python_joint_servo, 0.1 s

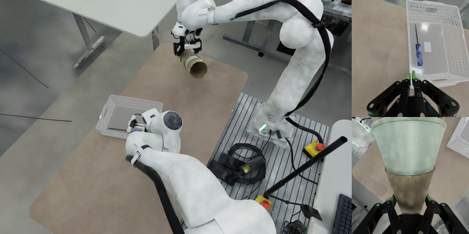R joints 0 2 -3 -114 10 105 -138, 517 -397 152, -17 19 -97, 73 68 0, 76. L joints -13 2 -23 -134 34 155 -81, 492 76 79, 44 -2 -90, 26 -95 16, 8. Camera 155 420 1056, 24 -45 -86, -88 -47 0
right.servo_j([0.001, 0.036, -0.048, -1.982, 0.174, 1.840, -2.415])
right.gripper.move(0.076)
left.servo_j([-0.233, 0.037, -0.393, -2.333, 0.602, 2.703, -1.420])
left.gripper.move(0.008)

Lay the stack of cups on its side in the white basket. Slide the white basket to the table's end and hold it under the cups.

right.servo_j([0.013, -0.057, -0.045, -2.115, -0.001, 2.004, -2.388])
right.gripper.move(0.036)
left.servo_j([-0.262, 0.110, -0.422, -2.246, 0.590, 2.709, -1.310])
left.gripper.move(0.000)
